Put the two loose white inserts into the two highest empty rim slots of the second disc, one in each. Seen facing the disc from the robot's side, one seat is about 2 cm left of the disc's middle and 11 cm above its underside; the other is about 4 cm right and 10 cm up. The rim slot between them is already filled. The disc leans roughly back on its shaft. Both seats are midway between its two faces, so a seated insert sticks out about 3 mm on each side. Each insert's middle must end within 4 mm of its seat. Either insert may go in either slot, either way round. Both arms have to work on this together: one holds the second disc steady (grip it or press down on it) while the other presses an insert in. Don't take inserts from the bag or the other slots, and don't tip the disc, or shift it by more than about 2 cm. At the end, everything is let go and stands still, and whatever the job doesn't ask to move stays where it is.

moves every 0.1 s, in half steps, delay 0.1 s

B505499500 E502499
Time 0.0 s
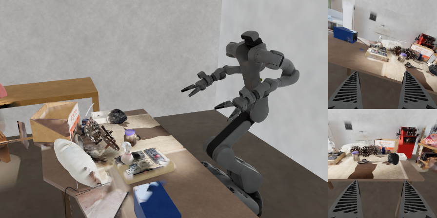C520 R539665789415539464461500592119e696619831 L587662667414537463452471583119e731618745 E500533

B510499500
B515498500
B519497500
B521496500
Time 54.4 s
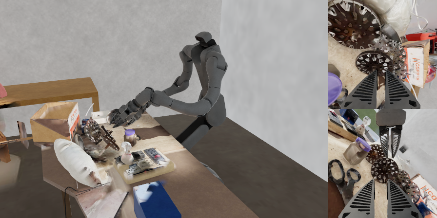C520 R429696711450523417429434524035e545658822 L415685678433570525433428518021e556638643 E500533

R544524546485530479500 L503498486493524491500
R544524546485528479500 L504500491495524491505e461430463
R542522547485528479500 L503496486495524491500
R542520547485530479496 L502494484493524491506
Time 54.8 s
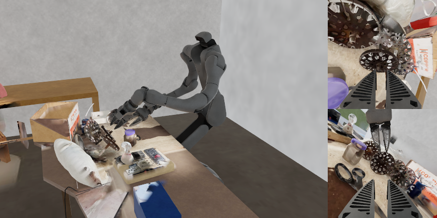C520 R436699720437522426428447545035e563656821 L417687678443575533432434532027e549625636 E500533

R542520547483530478500 L503496493493524491505
R540520546483530478500 L501492492495524491506
R539520548485530479500 L501492492497524492500
R540520546485530479500 L496488494497514497500
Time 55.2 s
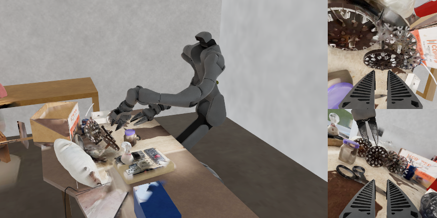C520 R443701729425523437434463565031e578651818 L419689677455581539434441546034e540614634 E500533

R542520545485528479500 L494488498e483460493
R546520542483528478500 L499496504e494466489
R547520540483528478500 L494488489
R532514521491516486500 L493486495
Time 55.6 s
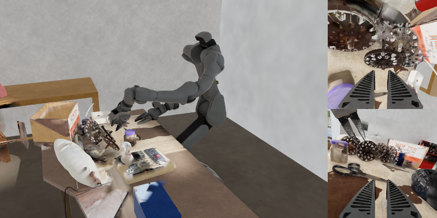C520 R449704739417528451445480581031e590645813 L419688677458582540435442549035e536607634 E500533

R527512519492514488500 L497494501
R525510523490518487500 L499496504e494472493
R530512523490518487500 L499498504e495466491
R522508511495510491500 L491486490
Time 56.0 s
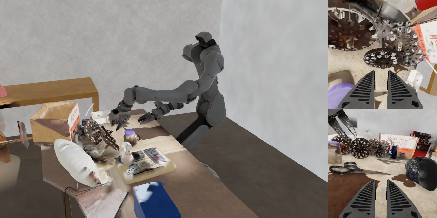C520 R454706745414532460456490589031e597640809 L419689677459582540435443550035e535604633 E500533

R517508507494508493500 L493486495
R516506508494508493500 L499496502
R518506509494508493500 L501498503
R515504506494506493500 Le495480496
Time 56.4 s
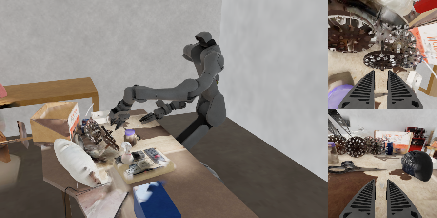C520 R456707747413534464460494591031e600637806 L418687676458581540435442549035e535602632 E500533

R514504503496506494500 L499498504e495476496
R514504503496506494500 L491486494
R514506503496506494500 L494488498
R511506504497504497500
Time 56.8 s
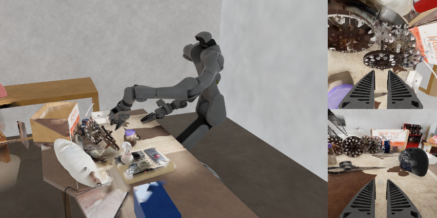C520 R458707749413536467464498593031e602635805 L418687676458581540435442550035e535599632 E500533

R510504502497502497500
R507502498 L500500504
R505502498 L500500504e496490500
R506502496 Le496490500
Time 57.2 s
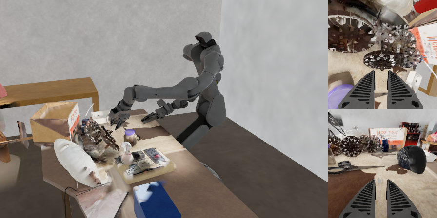C520 R459708750413537468466500594031e603634804 L419688676458581540435442549035e535599632 E500533

R506502496 L494492498
R504502495 L496492500
R504502495 L497496501
R504502495
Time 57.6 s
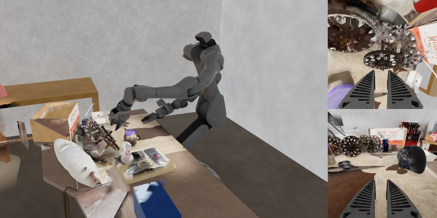C520 R459708750413537468466500594031e603634804 L419688676458581540435442549035e535598632 E500533

R504502495
R504502495
R504502495
R504502495
R504502495
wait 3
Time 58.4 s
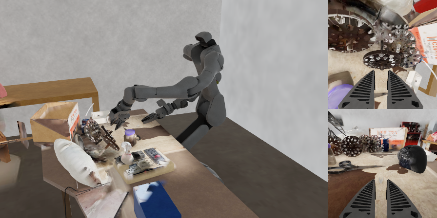C520 R459708749413537468465500594031e603635804 L418687676457581540435442549035e534598632 E500533

hold
R491508496500500500495 L492516510
R481516493500502500495 L483530517
R475516492 L483536517
R476510495 L487530516
R477508497 L490526513
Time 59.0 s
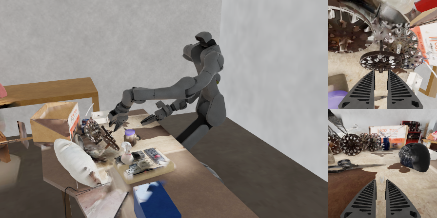C520 R456711747413537468466501594026e601637802 L415692680457581540435441548035e530600635 E500533

R478506500 L494522510
R484504502 L498516506
R485502505 L499514504
R485502505e490510509 L499514504
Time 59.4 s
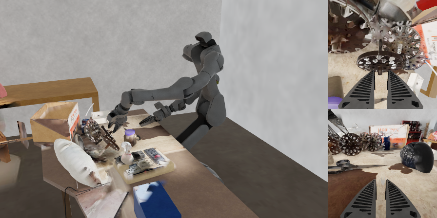C520 R455712746413537468466501594026e599639801 L413695681457581540435441548035e528600637 E500533

R484502507e490510509 L499514504
R488500504 L499514504
R489500500 L499514504
R489500500 L499512502
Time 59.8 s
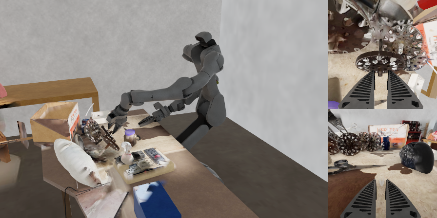C520 R453713746413537468466501594026e597640802 L412697682457581540435441548035e527601639 E500533

R493500502 L502508501498502499465
R495500502 L503504499498502499465
R497500503 L501502498500502500485
R494498504 L500500500499502502488
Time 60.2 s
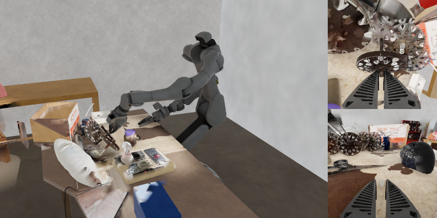C520 R452713746413537468466500594026e597641802 L412698682458581540435442549013e526601640 E500533

R494498504 L500500500497500501488
R494498504 L500500500498500499488
R496498505
R496498505
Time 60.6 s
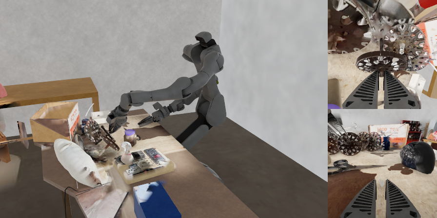C520 R452713746413537468466501594026e597641802 L412698682458581540435442549013e526601640 E500533

R496498505
R496498505
R496498505
R497498503
R497498503
R497498503
R497498503
R497498503
R497498503
hold
hold
R499504502
R499504502
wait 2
